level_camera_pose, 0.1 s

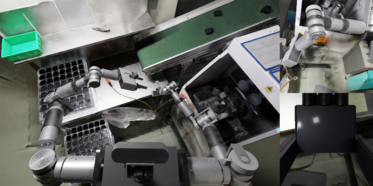R 155 1250 606, -3 92 39, 99 -3 14, 50. L 6 821 470, 85 53 5, 26 -34 -90, 80. Camera 1275, -2 90 44, 100 2 0
R539812402497592539599497514050 L501705367585553505526466410080

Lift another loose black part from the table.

R539806401497592539599497514008 L501706368585553505526466410080
